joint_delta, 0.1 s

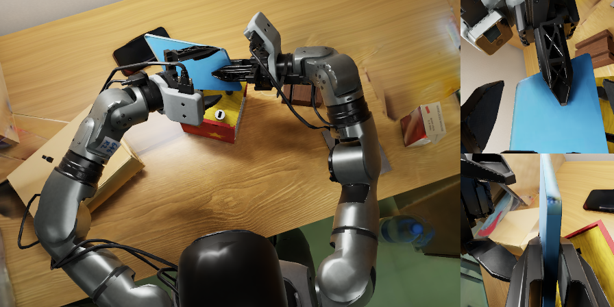R joints -81 -34 15 40 53 67 52, 380 -16 220, 23 92 -30, 69 -38 -62, 8. L joints -90 56 -66 16 -33 -18 -42, 366 -5 243, 30 -89 -35, -65 8 -75, 81. Camera 97 10 942, 19 -3 -98, -15 -99 0

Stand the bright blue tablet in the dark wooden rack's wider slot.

R500500500500500500500492 L501541506470480503482501
